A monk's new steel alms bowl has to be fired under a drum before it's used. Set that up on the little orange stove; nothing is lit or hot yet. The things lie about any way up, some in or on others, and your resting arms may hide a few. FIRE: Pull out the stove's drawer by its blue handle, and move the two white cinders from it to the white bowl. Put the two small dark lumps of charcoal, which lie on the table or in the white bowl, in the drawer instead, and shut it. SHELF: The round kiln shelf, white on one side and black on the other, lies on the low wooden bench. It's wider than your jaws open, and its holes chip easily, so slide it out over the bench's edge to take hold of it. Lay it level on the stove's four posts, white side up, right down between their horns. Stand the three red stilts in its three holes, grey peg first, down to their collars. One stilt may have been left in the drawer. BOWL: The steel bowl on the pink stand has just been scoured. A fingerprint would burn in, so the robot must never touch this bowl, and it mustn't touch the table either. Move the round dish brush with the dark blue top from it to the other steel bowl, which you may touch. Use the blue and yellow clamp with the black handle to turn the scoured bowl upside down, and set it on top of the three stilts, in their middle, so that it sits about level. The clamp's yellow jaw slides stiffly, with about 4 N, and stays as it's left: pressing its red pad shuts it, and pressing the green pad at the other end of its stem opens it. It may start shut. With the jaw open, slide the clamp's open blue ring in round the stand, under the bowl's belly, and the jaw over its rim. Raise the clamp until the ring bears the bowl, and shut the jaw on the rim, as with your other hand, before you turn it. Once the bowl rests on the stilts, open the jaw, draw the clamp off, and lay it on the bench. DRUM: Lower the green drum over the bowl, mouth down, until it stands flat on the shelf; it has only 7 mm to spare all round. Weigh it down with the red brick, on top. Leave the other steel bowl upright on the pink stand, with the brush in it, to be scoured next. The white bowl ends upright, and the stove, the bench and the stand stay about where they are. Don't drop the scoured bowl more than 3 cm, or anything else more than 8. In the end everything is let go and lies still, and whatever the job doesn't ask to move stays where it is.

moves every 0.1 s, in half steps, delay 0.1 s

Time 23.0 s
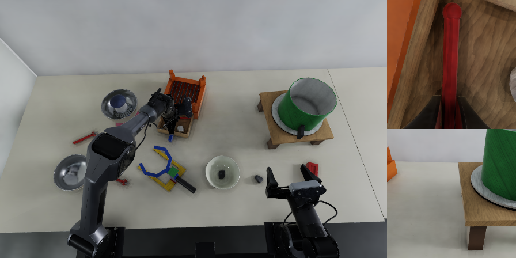C564 R570666301491527596600499509100 L476708368508596526508525404010

L503496510506502499493
L502496507506502499493
L502498504503502500493
hold
hold
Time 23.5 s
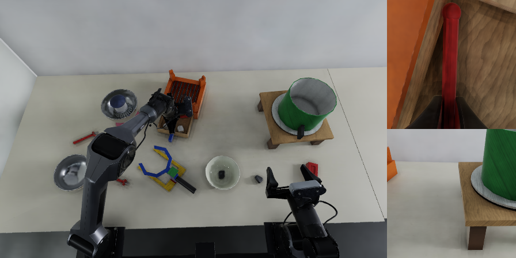C564 R570666301491527596600499509100 L476707370509596528508528404009

hold
hold
L500492490
L501484483
L497460480
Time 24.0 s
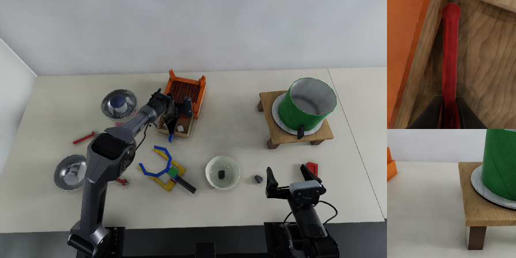C564 R570666301491527596600499509100 L476707369508596528507527404009

L498438483
L500418474
L501412463
L525430431492500501493
L549450404488500503493
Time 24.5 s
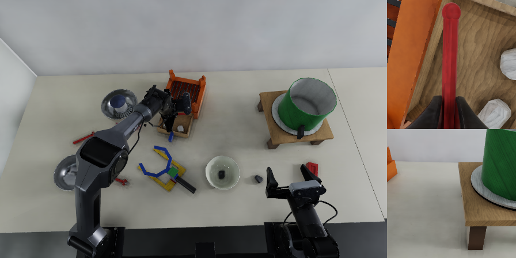C564 R570666301491527596600499509100 L476694366509595530507529405009

L579480391485500503493
L597500393482500504493
L606518408483498502493
L612528420485498503493
L614544441485496503493
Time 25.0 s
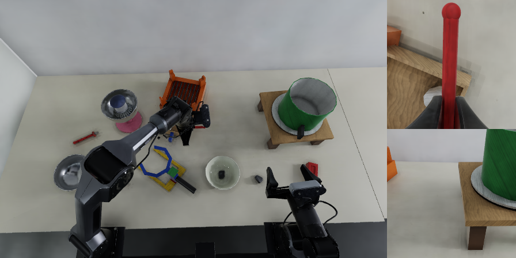C564 R570666301491527596600499509100 L494691347508597522505521402009

L614554454486496505493
L586562470489496504493
L562564482490498503493
L530560490493498502493
L514552495
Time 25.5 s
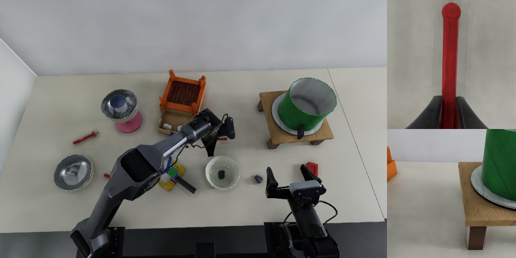C564 R570666301491527596600499509100 L513704341506599516505515401009

L505538496
L506526499
L504516498
L502510497
L501506496497498500519
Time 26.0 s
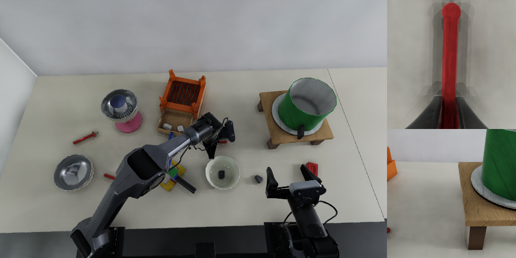C564 R570666301491527596600499509100 L513709341505599515505515401009

L501506496497498500519
L501506496497498500513
L501504496
hold
hold
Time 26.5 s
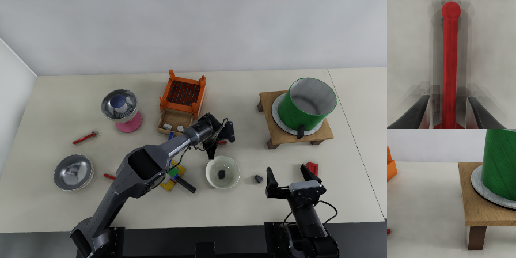C564 R570666301491527596600499509100 L513710341505599515505514401026

hold
hold
hold
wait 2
L498476496
L496452492
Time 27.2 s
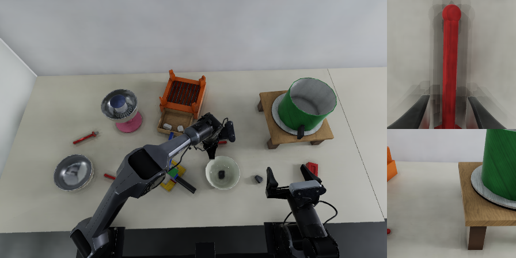C564 R570666301491527596600499509100 L514710340505599514506514401026

L493422477501494498500
L488394466501488496500
L488404440497464490508
L487428419491444488508
L494458410488428486509
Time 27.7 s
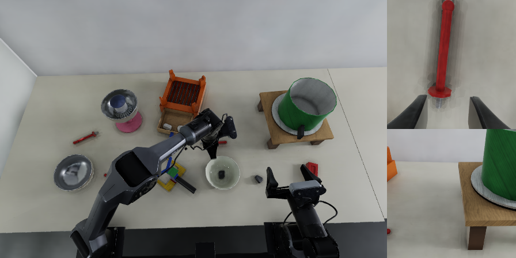C564 R570666301491527596600499509100 L512695334507599515518513403031

L502472408489422484506
L511482417489420484507
L517486422491420483500
L527492432493420480506
L533496434493420480500
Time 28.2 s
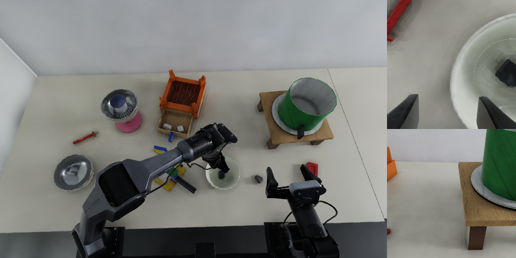C564 R570666301491527596600499509100 L513691314507599511571503430044

L541504440493420480500
L547512445493420480500
L545516461495434484500
L541522476495450486500
L526520492499472492500
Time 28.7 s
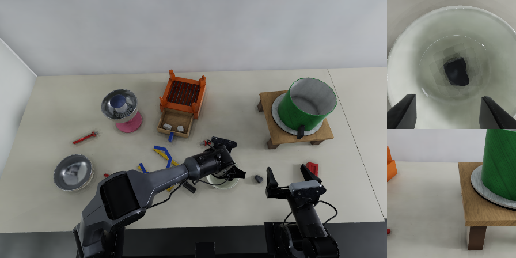C564 R570666301491527596600499509100 L522692303511599512595493471046

L516510502501488496500
L509500505
L506498505
L505498504
L505498504
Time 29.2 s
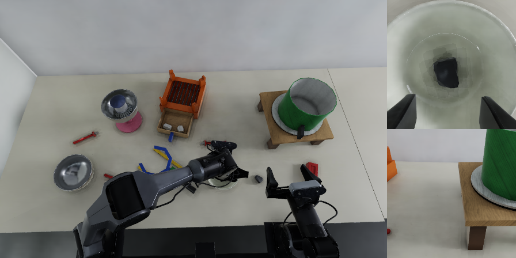C564 R570666301491527596600499509100 L524694302512599512598491480046

L505500504
L503500502
hold
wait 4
L498520503
L495540509
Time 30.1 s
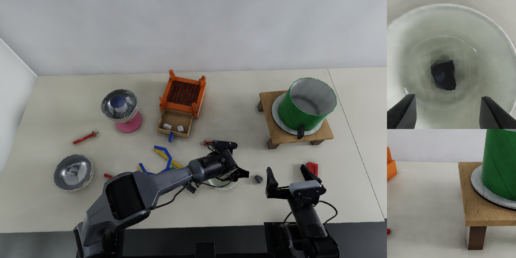C564 R570666301491527596600499509100 L525694303513598513597490479046

L497558510
L496568512
L497558510
L497546510
L497532510
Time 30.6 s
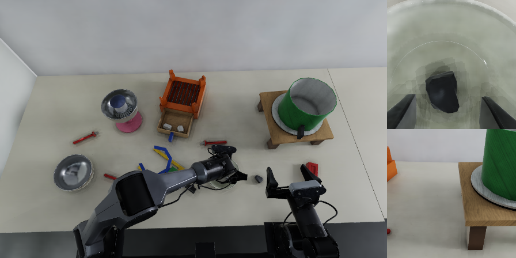C564 R570666301491527596600499509100 L525706303513598513597490479046

L497524510
L495516509
L494510508
L492504507500498500495
L492502507500498500495
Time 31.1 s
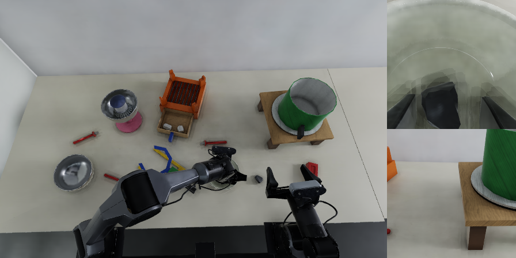C564 R570666301491527596600499509100 L526709304513598513597490478045

L492502507500498500490
L494500505500498500490
L495500504500498500490
L497500500500498500490
L500500500500500500490
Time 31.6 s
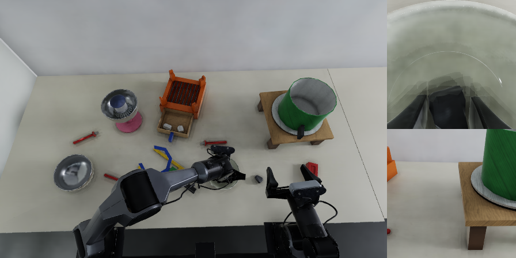C564 R570666301491527596600499509100 L525709305513598513597490479029

L501498498500500500490
L501498498500500500490
L501498498500500500490
L501498498500500500495
L501498498500500500495
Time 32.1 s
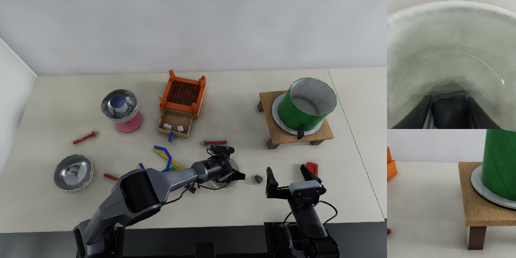C564 R570666301491527596600499509100 L525709305512598513597490479022

L500500500500500500495
L500500500500500500505
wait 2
L500474500
L500448500
L490414513
L479392524502498501500
L456398557506498502500
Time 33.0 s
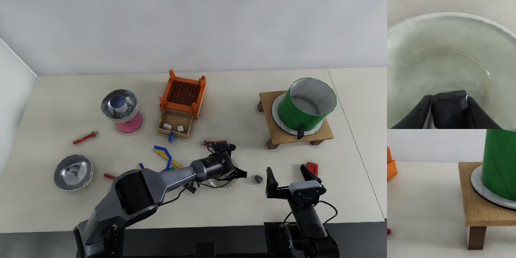C564 R570666301491527596600499509100 L525699306513598514597490479022

L437412585508496503500
L421434609508496506500
L416448619510496507500
L414462621511498506500
L416472622511498506500
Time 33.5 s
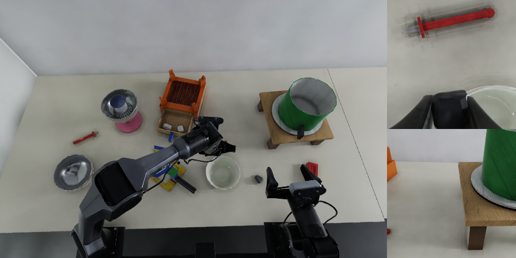C564 R570666301491527596600499509100 L511686328511597520598493483022

L416486622511498506500
L418496623512498507500
L419520619510498507500
L420534620511498506500
L434550608509500505500
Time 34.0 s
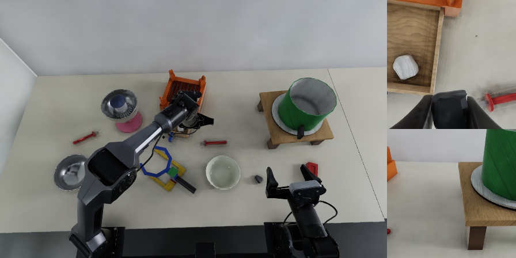C564 R570666301491527596600499509100 L495685350507596526599497486022

L446560597510500503500
L467570566509502502500
L485576539506502502500
L498570519
L504564508
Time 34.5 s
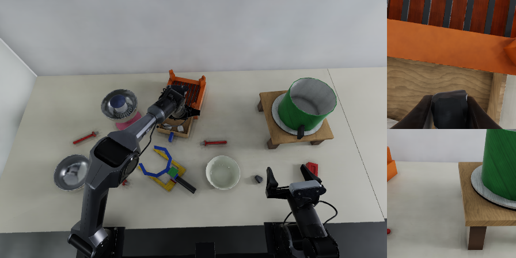C564 R570666301491527596600499509100 L485700365505595531599499487022

L502550504
L503536502
L503522502
L502512501
L502508501501500498514
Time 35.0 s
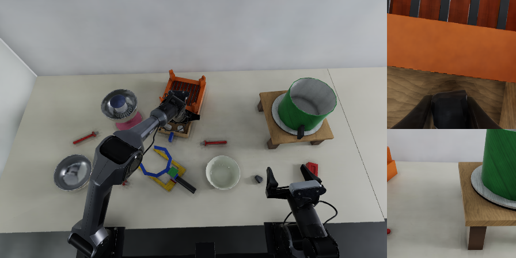C564 R570666301491527596600499509100 L485706366505595531599500486022

L502508501500500500514
L502506501500500500509
L502504501
hold
hold
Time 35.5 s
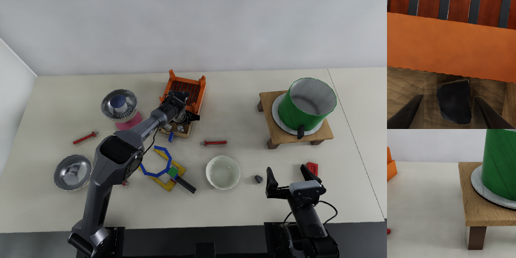C564 R570666301491527596600499509100 L485707365505595531599500486035

hold
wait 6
L502480494
L503460490
L487434477496502505500
L470414467493504510500
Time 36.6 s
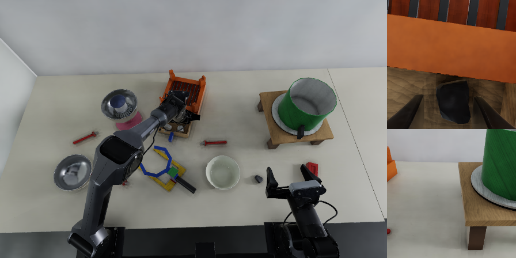C564 R570666301491527596600499509100 L485705365505595531599499486035

L445442453487510517514
L424478444482514527514
L427506447480514525508
L434514454482510524500
L458508470489506514500
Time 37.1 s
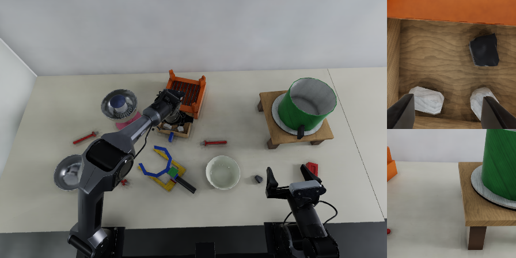C564 R570666301491527596600499509100 L476697357496597524597509479049

L476498482494504508500
L486496489496502505500
L489494491
L489494491
L489494491
L490496493
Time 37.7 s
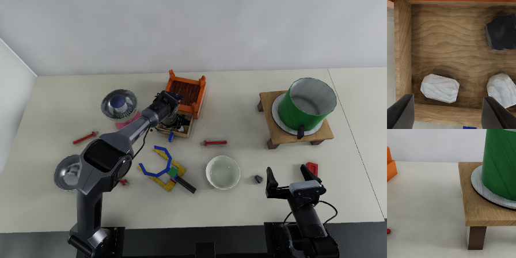C564 R570666301491527596600499509100 L473698356493597522596512477049

L492500494
L495500496
hold
hold
hold
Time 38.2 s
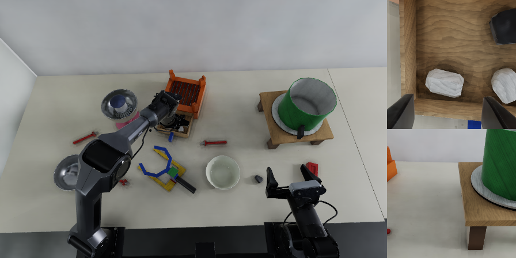C564 R570666301491527596600499509100 L472697355492597521596513476049

hold
L499504502
L499510502
L498514503
L498518503499500502500
L498528506
L500540510
L500546513
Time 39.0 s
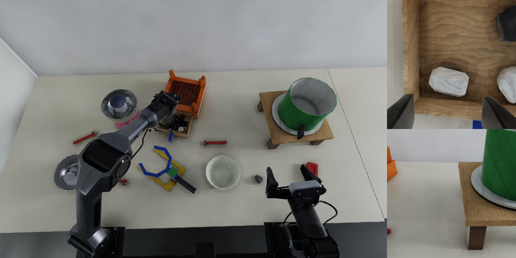C564 R570666301491527596600499509100 L471699355491598520596514476049

L500548513
L501542511
L501536511
L504526508
L504518508
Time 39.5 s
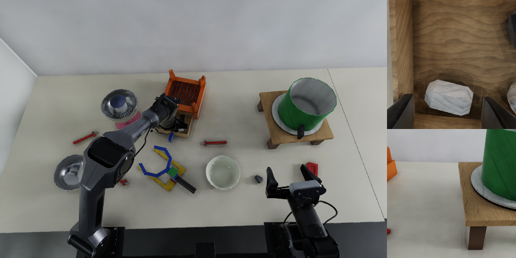C564 R570666301491527596600499509100 L470705356490598519596514476049

L504512505501500498495
L504512505501500498495
L504512505501500498490
L505510504501500498490
L503510502501500498490
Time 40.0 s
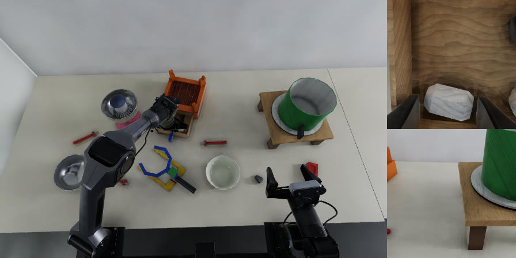C564 R570666301491527596600499509100 L470706356491598520596514476039

L503506502500500500490
L502504501500500500490
L502504501500500500495
L502504501500500500495
L502504501500500500495
